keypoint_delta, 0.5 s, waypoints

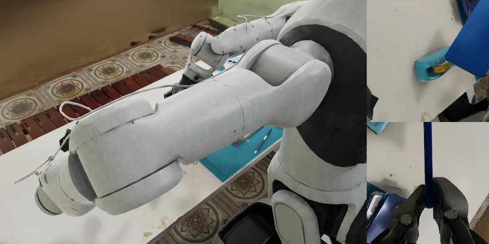R -47 650 695, -51 78 -36, -85 -52 9, 7. L -185 659 532, 19 59 78, 77 -59 26, 120. Camera 812, 0 69 72, 100 0 0

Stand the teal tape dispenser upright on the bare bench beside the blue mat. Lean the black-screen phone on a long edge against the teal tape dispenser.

R522508466501497494513510501 L535544431463478527489504492
